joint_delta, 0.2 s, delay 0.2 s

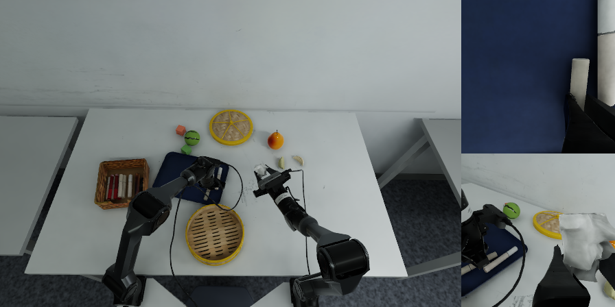R joints 14 87 -28 -16 -43 0, 376 -156 182, 87 43 -23, 47 -87 15, 43. L joints -34 127 -94 3 54 -20, 390 48 20, 14 -4 -99, -27 -96 0, 14. Camera -103 -31 1045, 54 -1 -84, 1 -100 2

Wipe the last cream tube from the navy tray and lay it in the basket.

R536521492511488490496 L503466489489543507486
